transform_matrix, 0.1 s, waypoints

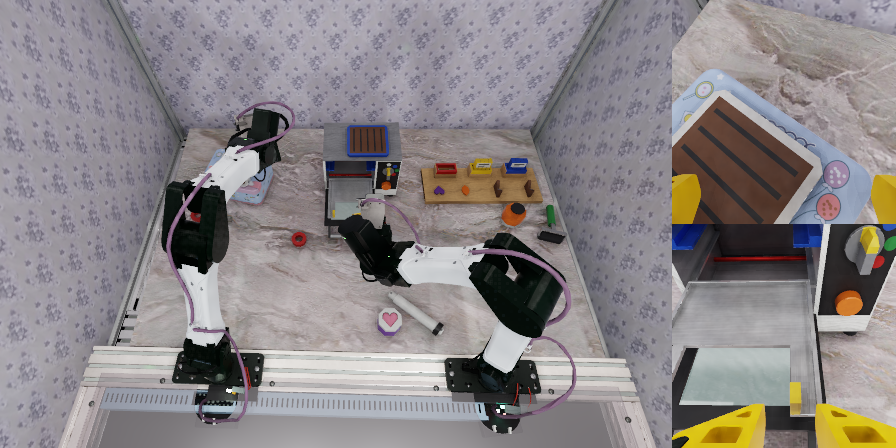R 344 -30 114, 90 4 -43, 3 -100 -2, 24. L 536 287 132, 63 40 -66, 44 -89 -13, 79. Camera -167 13 906, 53 4 -85, 3 -100 -2
right matrix: 0.434 0.032 0.900 0.344 -0.008 -0.999 0.039 -0.030 0.901 -0.024 -0.433 0.114; gripper: 0.024
left matrix: 0.641 0.437 0.631 0.536 0.210 -0.890 0.404 0.287 0.739 -0.127 -0.662 0.132; gripper: 0.079

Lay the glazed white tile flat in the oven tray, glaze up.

right matrix: 0.435 0.028 0.900 0.344 -0.008 -0.999 0.034 -0.030 0.900 -0.022 -0.434 0.114
left matrix: 0.645 0.431 0.631 0.553 0.207 -0.893 0.399 0.290 0.736 -0.126 -0.665 0.122; gripper: 0.080
